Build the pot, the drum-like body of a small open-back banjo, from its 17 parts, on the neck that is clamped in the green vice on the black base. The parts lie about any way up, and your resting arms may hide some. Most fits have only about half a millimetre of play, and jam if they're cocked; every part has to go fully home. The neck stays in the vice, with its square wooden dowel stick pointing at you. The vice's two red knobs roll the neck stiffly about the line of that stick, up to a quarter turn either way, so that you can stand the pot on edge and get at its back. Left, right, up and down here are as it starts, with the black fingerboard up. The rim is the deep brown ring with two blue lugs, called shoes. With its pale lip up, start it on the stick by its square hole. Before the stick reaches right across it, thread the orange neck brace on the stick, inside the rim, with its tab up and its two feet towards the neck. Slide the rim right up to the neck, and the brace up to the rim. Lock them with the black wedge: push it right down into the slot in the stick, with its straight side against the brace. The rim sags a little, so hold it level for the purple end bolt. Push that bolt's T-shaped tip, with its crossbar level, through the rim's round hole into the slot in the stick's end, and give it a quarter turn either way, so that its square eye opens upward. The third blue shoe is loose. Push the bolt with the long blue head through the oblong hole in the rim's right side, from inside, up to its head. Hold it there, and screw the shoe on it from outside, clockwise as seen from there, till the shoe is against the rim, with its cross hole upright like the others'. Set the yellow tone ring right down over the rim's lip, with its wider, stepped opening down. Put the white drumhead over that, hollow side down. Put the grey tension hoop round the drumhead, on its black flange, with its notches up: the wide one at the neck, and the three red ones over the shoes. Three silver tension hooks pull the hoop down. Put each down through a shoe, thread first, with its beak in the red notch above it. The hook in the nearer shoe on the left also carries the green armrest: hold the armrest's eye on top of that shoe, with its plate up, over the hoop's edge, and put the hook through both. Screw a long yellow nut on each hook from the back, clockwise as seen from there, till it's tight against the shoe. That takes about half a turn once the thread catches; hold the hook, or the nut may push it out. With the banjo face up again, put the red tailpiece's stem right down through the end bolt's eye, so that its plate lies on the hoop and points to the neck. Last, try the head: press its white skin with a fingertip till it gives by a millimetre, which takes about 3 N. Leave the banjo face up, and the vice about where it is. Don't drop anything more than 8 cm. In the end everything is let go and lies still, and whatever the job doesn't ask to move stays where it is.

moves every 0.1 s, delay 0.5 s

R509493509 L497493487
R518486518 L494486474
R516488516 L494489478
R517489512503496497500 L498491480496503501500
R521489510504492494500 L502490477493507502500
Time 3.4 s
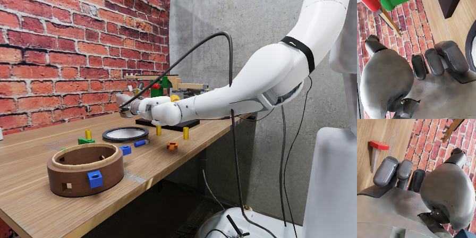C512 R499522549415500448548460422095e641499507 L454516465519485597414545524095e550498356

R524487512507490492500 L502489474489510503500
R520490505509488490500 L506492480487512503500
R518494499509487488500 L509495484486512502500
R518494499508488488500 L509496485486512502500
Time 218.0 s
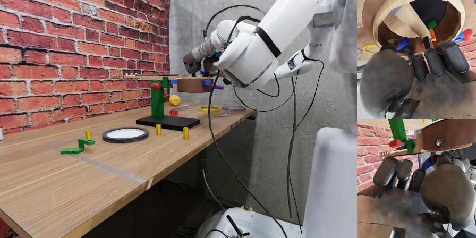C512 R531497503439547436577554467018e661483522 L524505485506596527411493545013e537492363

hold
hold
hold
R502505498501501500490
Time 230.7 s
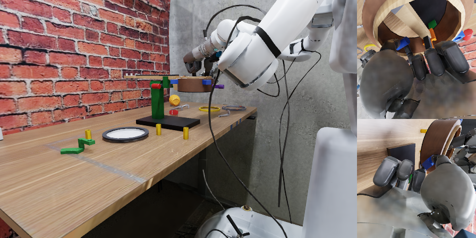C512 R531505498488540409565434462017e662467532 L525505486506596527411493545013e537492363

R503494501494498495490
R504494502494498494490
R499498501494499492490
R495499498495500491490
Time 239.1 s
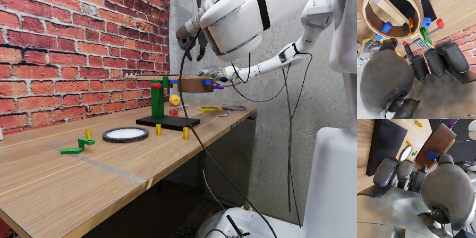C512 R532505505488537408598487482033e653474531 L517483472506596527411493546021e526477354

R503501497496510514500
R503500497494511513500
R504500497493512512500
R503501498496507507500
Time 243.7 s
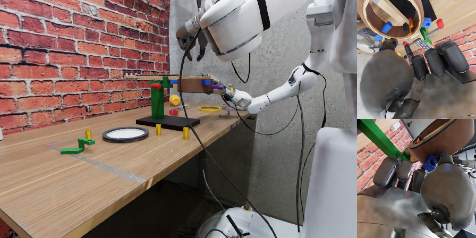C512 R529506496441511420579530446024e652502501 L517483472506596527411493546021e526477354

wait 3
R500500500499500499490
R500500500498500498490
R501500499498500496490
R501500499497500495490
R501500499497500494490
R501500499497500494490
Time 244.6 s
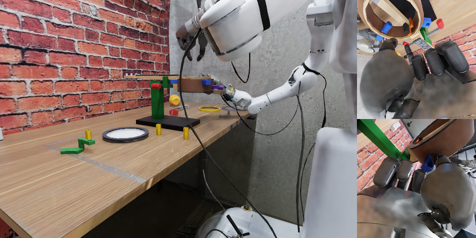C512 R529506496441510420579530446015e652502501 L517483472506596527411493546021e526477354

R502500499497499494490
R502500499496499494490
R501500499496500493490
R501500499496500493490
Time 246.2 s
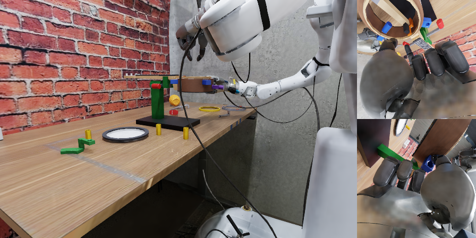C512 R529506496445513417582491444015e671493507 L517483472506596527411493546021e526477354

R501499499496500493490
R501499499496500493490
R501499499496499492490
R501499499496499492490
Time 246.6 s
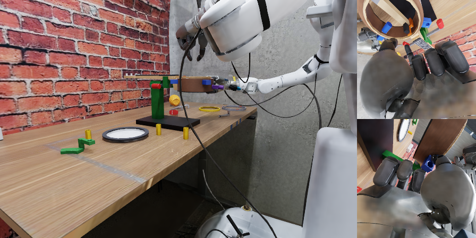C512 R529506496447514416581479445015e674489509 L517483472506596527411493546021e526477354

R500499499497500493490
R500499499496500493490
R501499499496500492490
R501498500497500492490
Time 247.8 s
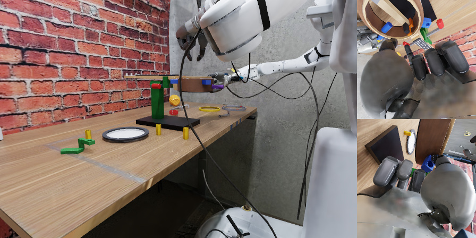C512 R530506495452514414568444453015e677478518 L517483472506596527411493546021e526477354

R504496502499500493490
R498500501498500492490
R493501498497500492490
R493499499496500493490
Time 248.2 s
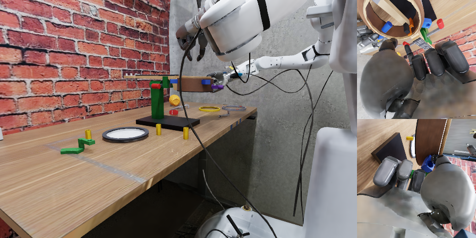C512 R529507495454514412561434457015e675476521 L517483472506596527411493546021e526477354

R499496500496500493490
R504495502497500493490
R506495503498499493490
R500499502498500493490
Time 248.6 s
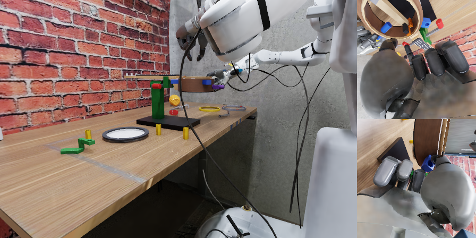C512 R530506495455516412553426460014e674473524 L517483472506596527411493546021e526477354

R495501500497501493490
R491502498497501493490
R494498500496500493490
R500495502496500494490
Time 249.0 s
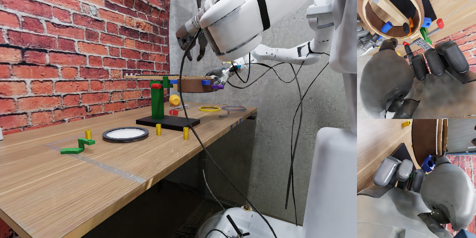C512 R530506495457515411545418464014e670471526 L517483472506596527411493546021e526477354

R503495503496500494490
R502498503497500493490
R497501502497500493490
R493502500498501494490
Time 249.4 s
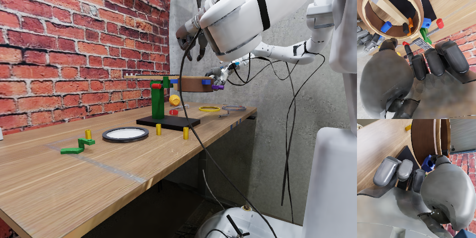C512 R530507495458516411535412468014e665471529 L517483472506596527411493546021e526477354

R491501499498501494490
R496498499496500494490
R501496502496500495490
R505495503497500495490
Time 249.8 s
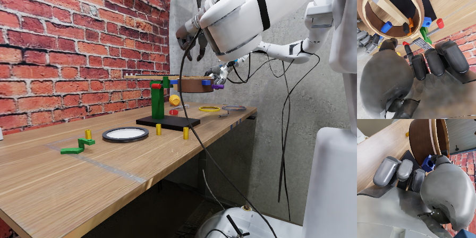C512 R530505494460514410527407474014e661470531 L517483472506596527411493546021e526477354

R504497503497500494490
R499501502498500493490
R495503500499500493490
R491502498499501494490e482492507
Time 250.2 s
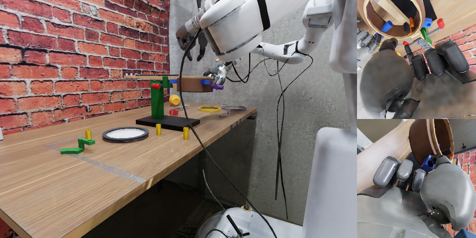C512 R529506494461513409517404479014e654470533 L517483472506596527411493546021e526477354

R493500498497501495490e485490507
R497498501496500496490
R502497505496500496490
R505496504496501495490
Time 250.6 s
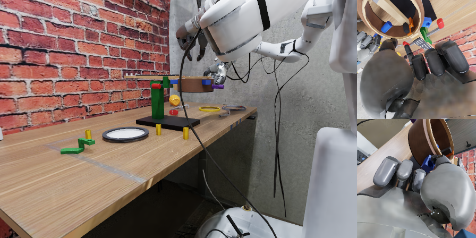C512 R530506494461513409509402482014e651468534 L517483472507596527411493546021e526477354

R503499502498501495490
R498502501500500495490e490489506
R495504498502499496490e487490505
R493503499501499497490
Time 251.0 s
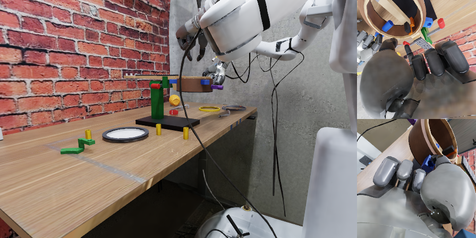C512 R529506493463512408502401486014e646465536 L517483472507596527411493546021e526477354

R498499501500500500490
R502498502498501502490
R502498502
R502499501
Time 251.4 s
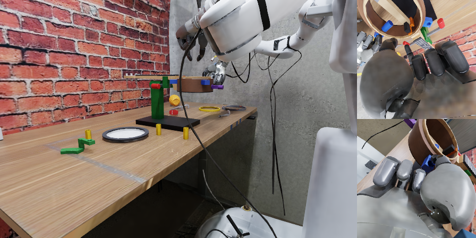C512 R529506493463512408495401489014e644463538 L517483472507596527411493546021e526477354

hold
hold
hold
hold
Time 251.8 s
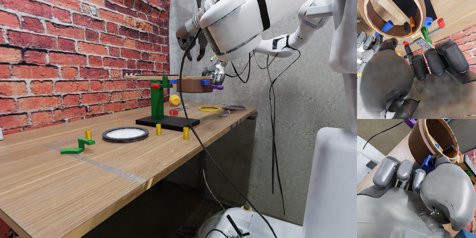C512 R529506493463512408495401490014e643461538 L517483472507596527411493546021e526477354

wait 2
R500499501499500498490
R500499501498500496490
R500499501498500496490
R501499501498500496490
hold
R500500501e499493503
Re501494502
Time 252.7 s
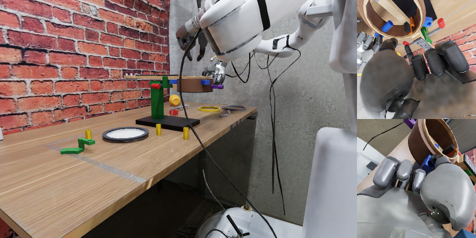C512 R529506493463511408493401491014e643461538 L517483472507596527411493546021e526477354

hold
hold
hold
hold
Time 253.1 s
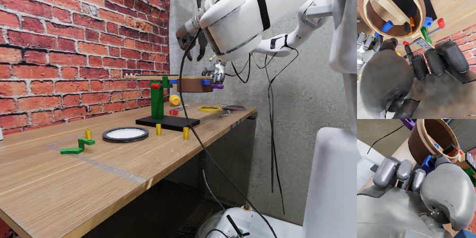C512 R529506493463510408489401493014e640460539 L517483472507596527411493546021e526477354

R501499501501500500523
R501499501501500500523
R501500501500500500517
hold
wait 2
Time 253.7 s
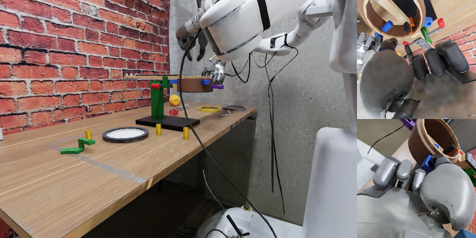C512 R529506494463510407489401493015e640459539 L517483472507596527411493546021e526477354

hold
hold
hold
hold
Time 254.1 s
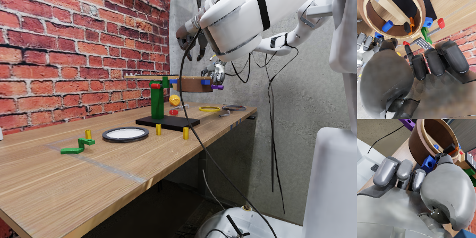C512 R529505494464511407489401493031e641459540 L517483472507596527411493546021e526477354

hold
R505499514500500501495
R510498528500500501495
R512498538500502500500
R507498524
R505503524498503502500e511490502
R506506529496504504500e515491501
R509511539497506503500
R506507524498504502500
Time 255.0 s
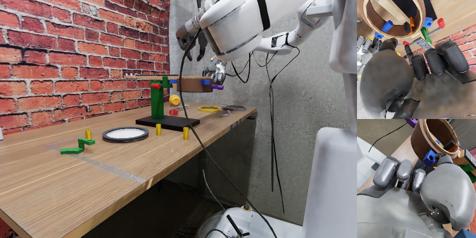C512 R532505500464510407490401493029e643458540 L517483472507596527411493546021e526477354

R504509523499503504500
R504510528499503508500
R507515536499505508500
R506511522499503505500
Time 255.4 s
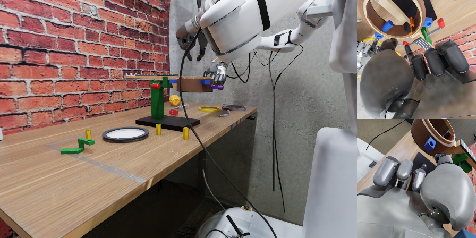C512 R534506512460506409494400497029e647455540 L517483472507596527411493546021e526477354

R506511521502501506500
R506511527505499510500
R507514530506500509500
R509513528508499510500
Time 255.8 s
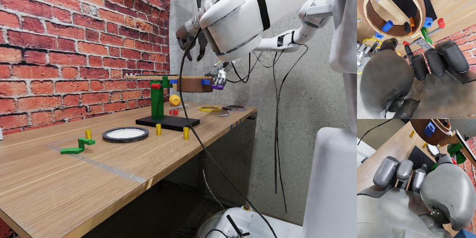C512 R536509523455500410502400499029e652455539 L517483472507596527411493546021e526477354

R510513528511496511500
R512514527514495510500
R511512524515495509500e507507495
R511509521515494508500e507508495
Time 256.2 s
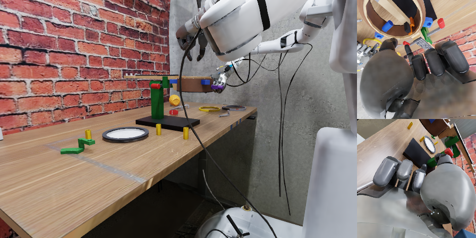C512 R538513533455499411514401494029e656455538 L517483472507596527411493546021e526477354

R510507521515494507500
R509506519515494507500
R509505519516494506500
R510506518516493505500
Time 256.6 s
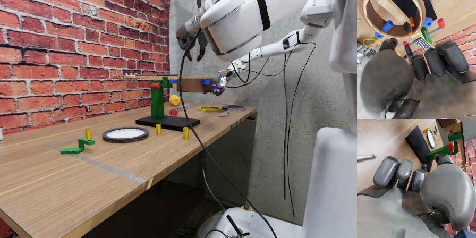C512 R542518545461511409531408476029e659456537 L517483472507596527411493546021e526477354

R510505517516493505500e504505497
R510506517516493505500e504507496
R509504516516493505500
R510504516516493504500
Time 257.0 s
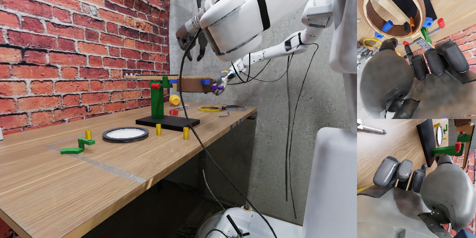C512 R545521553467525409541417462029e661457536 L517483472507596527411493546021e526477354

R510504516516493504500
R510504517517493504500
R510505518517493503500e503506497
R511505517516493503500e503508496
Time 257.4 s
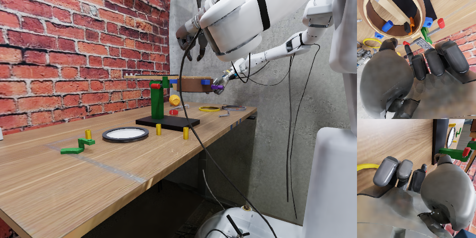C512 R549523561474546415553433447029e662458535 L517483472507596527411493546021e526477354

R510503516516493504500
R511504517516493503500
R511504517517493503500
R512504519517493503500
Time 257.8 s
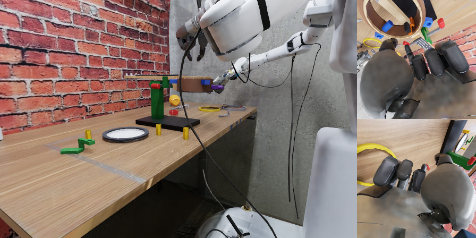C512 R553525566480563425561448440029e663458535 L517483472507596527411493546021e526477354

R513505518517493503500e501507497
R514508519516493502500e500510496
R512506518516494504500
R513510519516494504500
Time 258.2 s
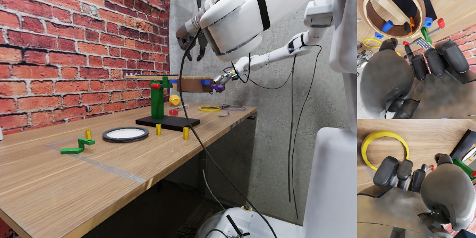C512 R558527574484580442571468437029e664460534 L517483472507596527411493546021e526477354

R513512517514494503500
R510511513510497502500
R503510505505499502500
R500512500502499501500e495512497
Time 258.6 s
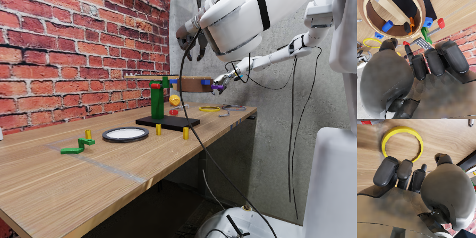C512 R563530580487590459577483439029e664461534 L517483472507596527411493546021e526477354

R499513499e494513496
R497507499501500502500
R497504501
R499506500
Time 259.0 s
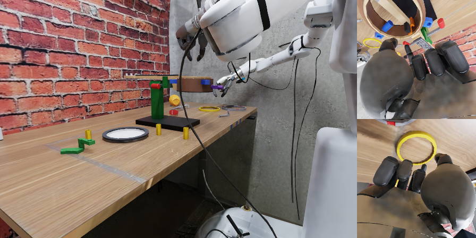C512 R567534587486596475581497442029e663463533 L517483472507596527411493546021e526477354

R499507499501499500500
R498506499
R498504499
R498502499
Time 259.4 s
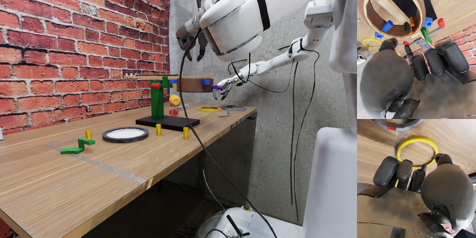C512 R568539587486596477582498443029e661466533 L517483472507596527411493546021e526477354

R498500499
R498499499
R498499499
R498499499
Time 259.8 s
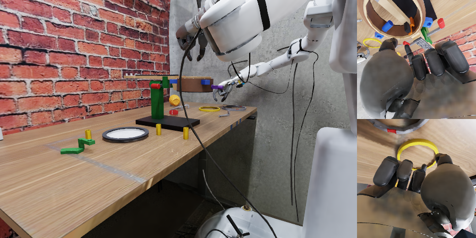C512 R568542587486597478582499443029e660467532 L517483472507596527411493546021e526477354

R498499499
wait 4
R498511497
R497520495
R499520495
R499515497
R498512498
R499512497
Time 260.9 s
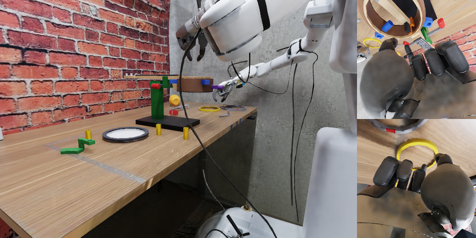C512 R567543586485596478582500443029e659468532 L517483472507596527411493546021e526477354

R499510497
R500508498
R500508499
R500508499
